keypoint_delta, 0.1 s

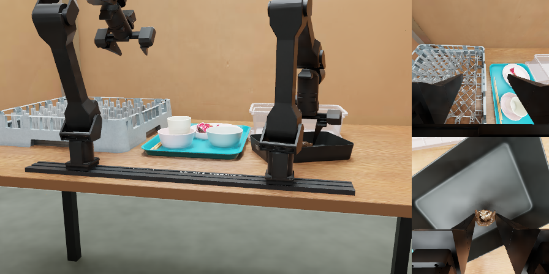R 290 270 1109, 6 99 12, 94 -1 -33, 34. L -236 25 1301, 18 65 74, 98 -2 -22, 86. Camera 319, 0 23 97, 100 0 0

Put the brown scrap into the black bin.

R500500500479500507520500493
